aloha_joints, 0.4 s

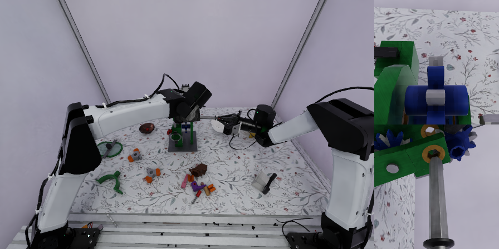R joints 17 118 56 58 -47 -78, 447 -137 168, 44 90 -5, 27 -7 96, 14. L joints -53 130 122 -46 -39 -43, 429 20 208, 77 2 -64, 5 -100 3, 10. Camera -74 2 598, 74 3 -67, 2 -100 -2
[-0.922, 2.261, 2.136, -0.805, -0.682, -0.749, 0.10, 0.290, 2.051, 0.986, 1.007, -0.820, -1.366, 0.14]

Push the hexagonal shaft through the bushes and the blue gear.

[-0.935, 2.192, 1.989, -0.681, -0.744, -0.693, 0.00, 0.291, 2.051, 0.986, 1.007, -0.820, -1.366, 0.00]
